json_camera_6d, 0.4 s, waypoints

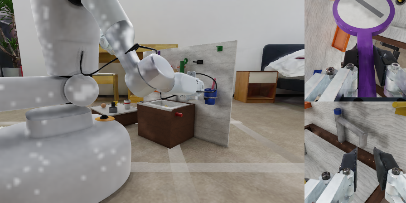R 213 -42 1055, 9 7 99, 100 2 -9, 19. L -76 -184 1131, 66 64 40, -32 72 -62, 18. Camera 448, 0 -98 -18
{"right": {"position": [0.213, -0.042, 1.055], "rotation": [0.023, -0.997, 0.071, 0.995, 0.016, -0.094], "gripper": 0.019}, "left": {"position": [-0.076, -0.184, 1.131], "rotation": [0.684, -0.278, -0.675, -0.317, 0.719, -0.618], "gripper": 0.018}}

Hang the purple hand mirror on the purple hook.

{"right": {"position": [0.213, -0.042, 1.056], "rotation": [0.023, -0.997, 0.073, 0.995, 0.017, -0.094], "gripper": 0.018}, "left": {"position": [-0.059, -0.217, 1.158], "rotation": [0.498, 0.099, -0.862, -0.624, 0.730, -0.277], "gripper": 0.002}}
